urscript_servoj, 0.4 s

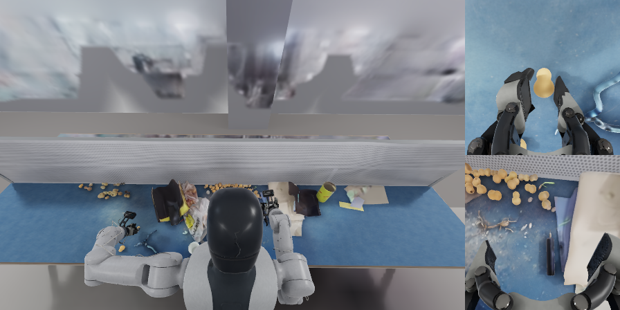R joints -90 -80 92 -127 -76 -3 63, 453 -231 205, 81 14 -57, 16 -99 -2, 121. L joints 56 -10 -16 -56 11 -33 -5, 319 658 46, 48 -9 -87, -17 -99 0, 24. Camera -107 -5 1295, 67 0 -75, 1 -100 0
servoj([-1.5639, -1.3936, 1.5985, -2.2224, -1.3346, -0.0461, 1.1061]) # right
rq_move(0) # right
servoj([0.9771, -0.1683, -0.2749, -0.9709, 0.2003, -0.5783, -0.0894]) # left
rq_move(204) # left

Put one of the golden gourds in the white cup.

servoj([0.9801, 0.0973, -0.2858, -1.3620, 0.2056, -0.5124, -0.1030]) # left
rq_move(226) # left
